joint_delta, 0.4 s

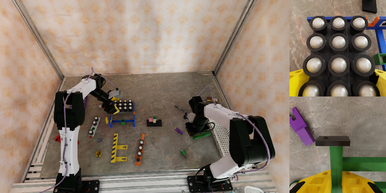R joints 6 90 50 -52 0 -9, 239 -280 45, -3 -1 -100, 26 -96 0, 12. L joints -3 135 108 -64 43 78, 431 143 61, -9 -67 -73, -99 -4 17, 83. Camera -119 16 833, 62 -4 -78, -5 -100 2

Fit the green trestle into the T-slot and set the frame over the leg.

R500483520454500500488 L499471511458527500459
